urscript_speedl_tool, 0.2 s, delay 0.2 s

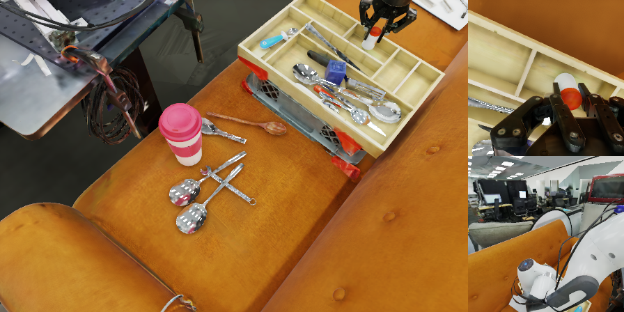R 363 559 643, -1 100 3, 94 2 -33, 29. Camera 730, -1 89 46, 100 1 0

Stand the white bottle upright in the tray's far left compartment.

speedl(in_tool([-0.001, 0.001, 0.024, -0.01, -0.01, -0.01]), a=5)
rq_move(255)
